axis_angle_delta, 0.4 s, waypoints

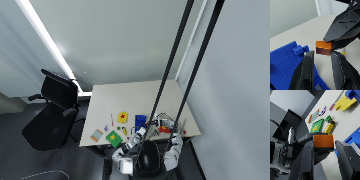R 323 -61 137, 16 97 -16, 60 -23 -76, 23. L 317 -40 131, 80 -60 -1, -59 -77 -26, 19. Camera -77 75 1094, 65 -4 -76, -9 -100 -2

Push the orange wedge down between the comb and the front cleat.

right position: 0.0 0.0 -0.1; rotation: -0.02 0.76 0.65 0.5; gripper: 0.9
left position: -0.4 0.3 0.0; rotation: 0.48 0.08 0.87 0.6; gripper: 3.4
